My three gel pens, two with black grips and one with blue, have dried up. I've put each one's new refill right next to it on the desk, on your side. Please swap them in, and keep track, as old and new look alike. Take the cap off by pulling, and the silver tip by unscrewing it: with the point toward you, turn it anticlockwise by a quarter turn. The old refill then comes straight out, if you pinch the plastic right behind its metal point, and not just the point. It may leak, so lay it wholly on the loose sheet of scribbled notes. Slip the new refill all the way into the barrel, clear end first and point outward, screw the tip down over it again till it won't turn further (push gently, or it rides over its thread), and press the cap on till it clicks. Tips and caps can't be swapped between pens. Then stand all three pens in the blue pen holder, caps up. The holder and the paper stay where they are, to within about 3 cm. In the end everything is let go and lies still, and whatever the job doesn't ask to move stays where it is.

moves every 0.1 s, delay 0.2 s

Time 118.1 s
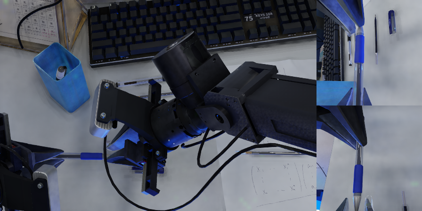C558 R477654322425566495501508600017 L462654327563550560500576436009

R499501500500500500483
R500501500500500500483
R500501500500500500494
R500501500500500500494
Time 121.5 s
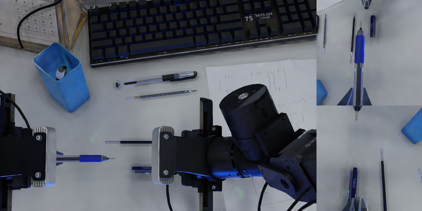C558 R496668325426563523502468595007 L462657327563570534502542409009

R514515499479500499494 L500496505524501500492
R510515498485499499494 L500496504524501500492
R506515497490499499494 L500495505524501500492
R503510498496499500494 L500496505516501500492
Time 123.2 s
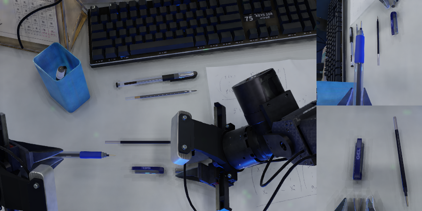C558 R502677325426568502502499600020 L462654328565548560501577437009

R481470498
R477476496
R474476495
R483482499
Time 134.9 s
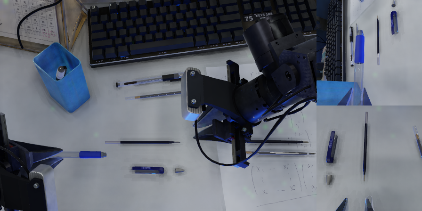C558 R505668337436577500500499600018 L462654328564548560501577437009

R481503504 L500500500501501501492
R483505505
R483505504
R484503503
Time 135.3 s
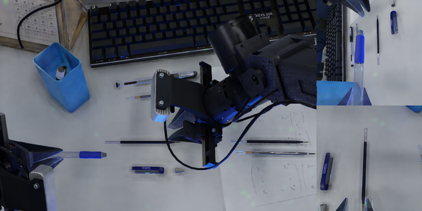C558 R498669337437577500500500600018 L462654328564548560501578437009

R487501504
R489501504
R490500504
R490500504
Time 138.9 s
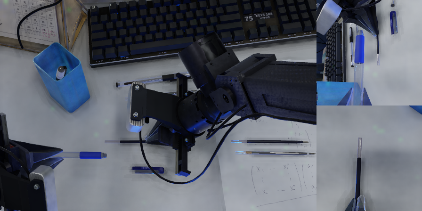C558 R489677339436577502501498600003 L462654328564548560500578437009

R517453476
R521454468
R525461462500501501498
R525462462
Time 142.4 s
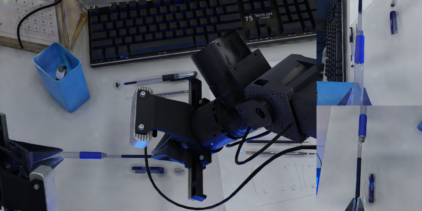C558 R493654321436577502501498600003 L462654328564548560500578437009

R501503501
R501502501
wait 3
R499500500
hold
R498500500
R498500500
R498500500
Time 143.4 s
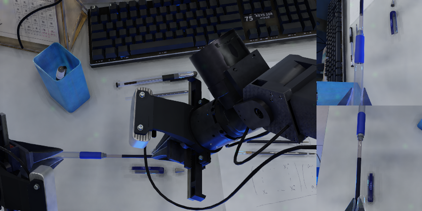C558 R493655321437577503502498600003 L462654328565548560500578437009

R498500500
R496500500
R495500499
R497500499
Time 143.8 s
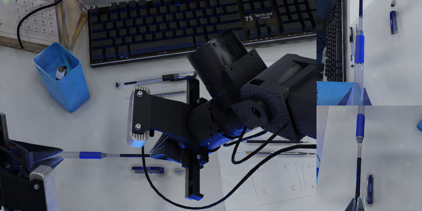C558 R493655321437577503502498600003 L462654328564548560500578437009

hold
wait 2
R488500500
R476500500
R470500500
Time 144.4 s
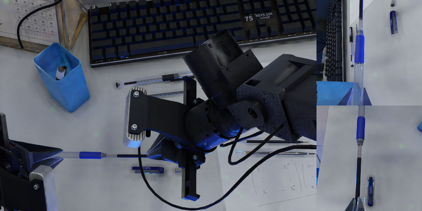C558 R491655321437577503502498600003 L462654328564548560500578437009

R470500500
R480500500
R489500500
R497501500
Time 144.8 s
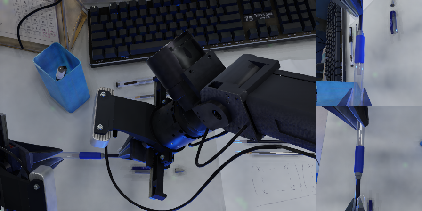C558 R481655321437577503501498600003 L462654328564548560500578437009

hold
R500500500500500500515
R500500500500500500515
R500500500500500500511
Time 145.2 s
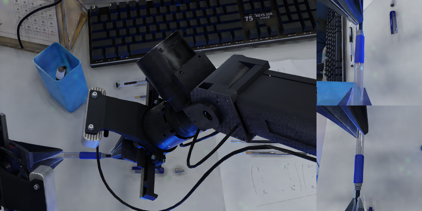C558 R479655322437577503502498600004 L462654328564548560500578437009

hold
hold
hold
hold
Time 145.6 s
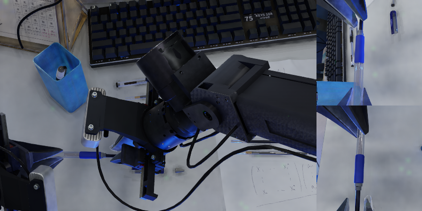C558 R479655322437577503502498600016 L462654328564548560500578437009

R510502500500500504500
R521503500500500507500
R526500499500499511500
R525496502501499513500
R516495501502499510500
R507494500502499506500
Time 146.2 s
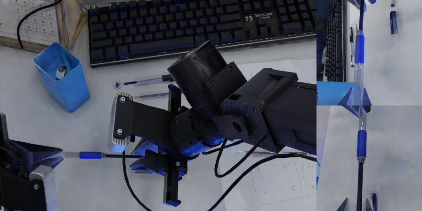C558 R487657321431573502503500600016 L462654328565548560500578437009

R501494499502498504500
R500495500501498503500
R500496499500499502483
R500497499500499501483
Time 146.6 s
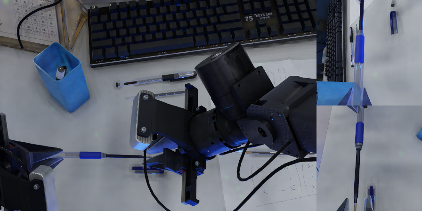C558 R490657321427568503503499600016 L462654328565548560500578437009

R500497499501499501495
R500497499
R500497499
R500498500
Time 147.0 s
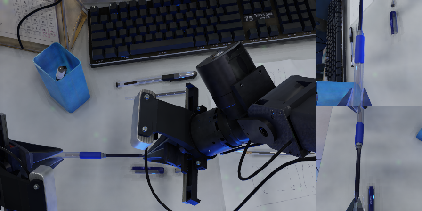C558 R490657321427568503503499600001 L462654328565548560500578437009

R484498500
R469497500
R471498499
R478499500
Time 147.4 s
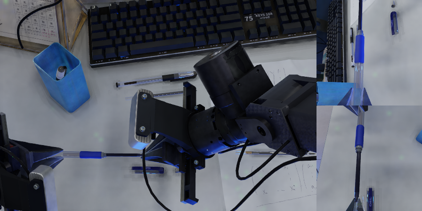C558 R487656321426568503502498600001 L462653328565547560500578437009

R479499501
R483500501
R491500501
R496500501499501501518
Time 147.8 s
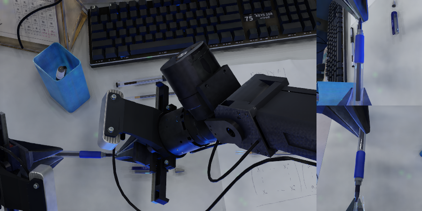C558 R479656321426568503501498600001 L462653328565547560501578438009

R496500501499501501518
R497500501500501500512
R498502501
R500503501
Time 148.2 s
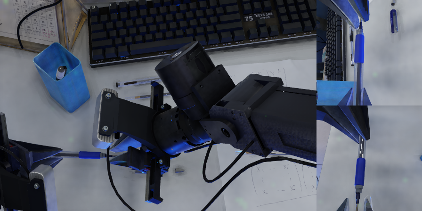C558 R478655321425567502501498600017 L461654328564548560500578437009

R501503502
R501502501
R516503501
R530504502
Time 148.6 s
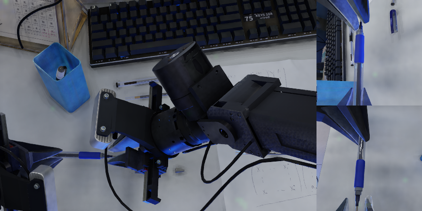C558 R477655321426567503502498600017 L461654328564548560500578437009

R536503501500499501500
R532509504501499503500
R528518503501498504500
R524521503501498504500
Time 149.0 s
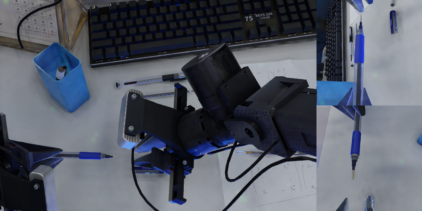C558 R488658322427568504504499600017 L462654328564548560500578437009

R515514503501498504500
R512512502501498503500
R511511501500498503500
R512512501500498502500
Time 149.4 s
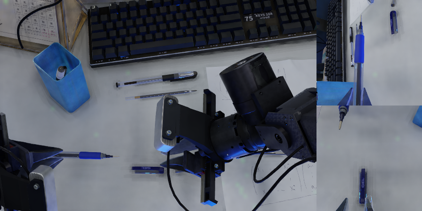C558 R496665324424565504504499600017 L462654328564548560500578437009

R511511500
R509508500
R506507499500498502500
R505506498
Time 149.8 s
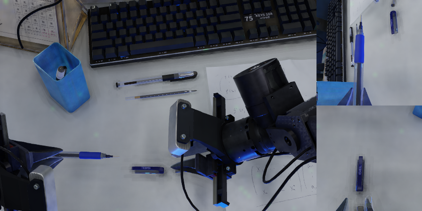C558 R500669325423564504504499600017 L462654328564548560500578437009

R505506498
R506505498
R506505498
R504504498
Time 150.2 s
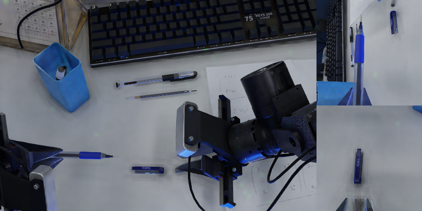C558 R502671326423563503503498600017 L462654328564548560500578437009

R502502498
R500501497
R500500497
R500500497
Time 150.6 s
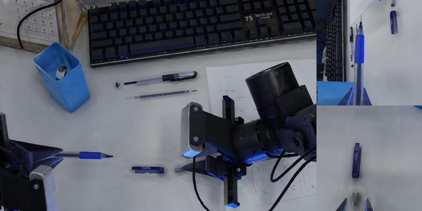C558 R504672326423563504503498600017 L462654328564548560500578437009

R500500497
R501501498
hold
hold
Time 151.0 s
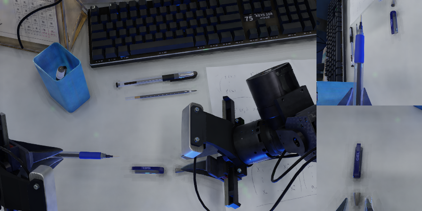C558 R504672326422563503502499600017 L462654328564548560500578437009

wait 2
R496505499500498501500
R492510499500496501500
R493512500500497500500
R495509501
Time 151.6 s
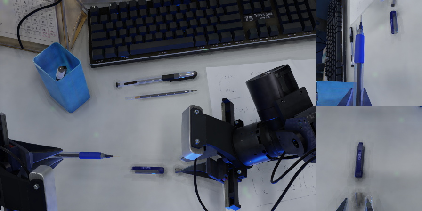C558 R503674325422563501501499600017 L462654328564548560500578437009

R497505502
R498502502
R498500501
R499500501
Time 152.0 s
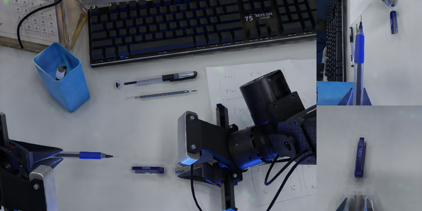C558 R502677325422563499499500600017 L462654328564548560500578437009

hold
hold
R499500501501500500482
R499500501501500500482
R500500501501500500494
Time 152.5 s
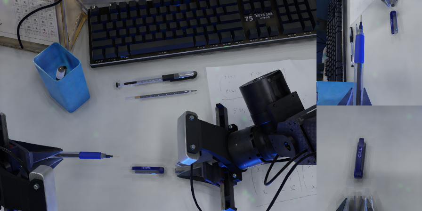C558 R502677325422562499499499600012 L462654328564548560500578437009

R500500501500500500494
R500500501500500500494
R498483499
R496466498500501499494
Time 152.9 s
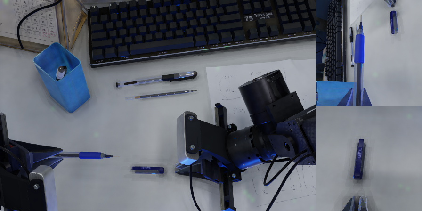C558 R502677325422562500499499600007 L462654328564548560500578437009

R485456495500502497494
R477458491500502495494
R473464486498503493494
R474464488498504492494
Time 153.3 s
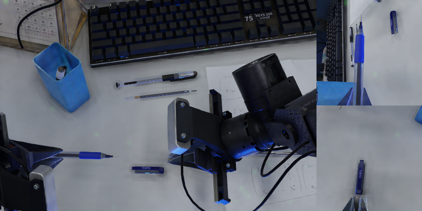C558 R498666325423564501499497600007 L462654328564548560500578437009

R481478493498504494494
R489492497498503497494
R494501500498502498494
R494500502
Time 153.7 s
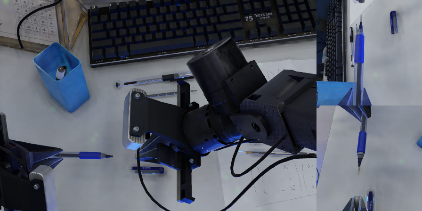C558 R488655321428569502500497600007 L462654328564548560500578437009

R492499500
R492499500
R493500500
R496499501
